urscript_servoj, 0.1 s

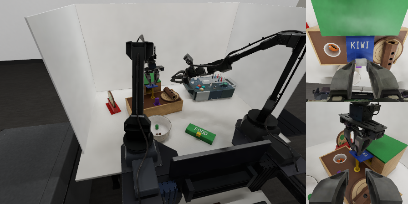R joints 32 2 38 -65 -26 50, 355 36 249, 45 79 -42, 87 -50 0, 28. L joints -19 22 -8 -3 80 -26, 415 147 203, -10 -3 -99, 13 -99 1, 23. Camera -402 323 664, 79 -17 -59, -21 -98 0
servoj([0.5638, 0.0332, 0.6553, -1.1397, -0.4581, 0.8741]) # right
rq_move(151) # right
servoj([-0.3309, 0.3909, -0.1359, -0.0572, 1.3952, -0.4505]) # left
rq_move(169) # left

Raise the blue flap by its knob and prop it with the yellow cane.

rq_move(153) # right
servoj([-0.3256, 0.3793, -0.1420, -0.0439, 1.3881, -0.4586]) # left
rq_move(69) # left
